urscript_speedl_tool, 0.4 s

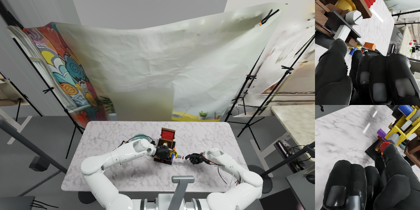R 252 1189 506, -95 -9 30, 10 -99 3, 10, tips 26 -143 203, 33 -146 185, 12 -122 113, 25 -126 115, 25 -115 98. L 58 1055 497, 4 85 53, 98 7 -19, 25, tips -13 151 189, -2 173 194, -9 130 109, -4 127 98, 8 126 85. Camera 1320, 0 73 69, 100 -1 0

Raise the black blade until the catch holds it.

speedl(in_tool([0.000, 0.000, 0.000, 0.00, 0.00, 0.00]), a=5) # right
rq_move(229) # right
set_thumb([0.000, 0.000, 0.000]) # right
set_index([0.000, 0.000, 0.000]) # right
set_middle([0.000, 0.000, 0.000]) # right
set_ring([0.000, 0.000, 0.000]) # right
set_little([0.000, 0.000, 0.000]) # right
speedl(in_tool([-0.004, -0.004, 0.005, -0.17, -0.02, 0.02]), a=5) # left
rq_move(177) # left
set_thumb([-0.002, -0.002, 0.002]) # left
set_index([0.000, 0.000, 0.000]) # left
set_middle([0.000, 0.000, 0.000]) # left
set_ring([0.000, 0.000, 0.000]) # left
set_little([0.000, 0.000, 0.000]) # left
